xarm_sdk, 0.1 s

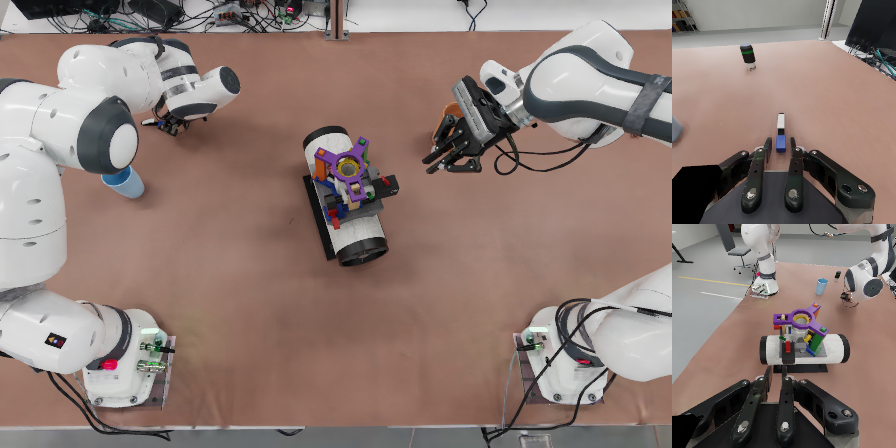R 312 -180 321, -18 62 -77, 96 28 0, 17. L 627 529 19, 11 75 -65, 99 -14 1, 30. Camera -87 14 1038, 35 0 -94, -1 -100 0
right.set_servo_cartesian([311.8, -180.4, 320.8, -180.0, -40.0, 106.0])
right.set_gripper_position(170)
left.set_servo_cartesian([626.5, 529.5, 18.6, 179.5, -49.6, 82.6])
left.set_gripper_position(300)

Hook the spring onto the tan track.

right.set_servo_cartesian([311.3, -180.7, 320.4, -180.0, -40.0, 106.0])
right.set_gripper_position(167)
left.set_servo_cartesian([625.8, 530.2, 18.8, 179.9, -49.7, 82.4])
left.set_gripper_position(275)
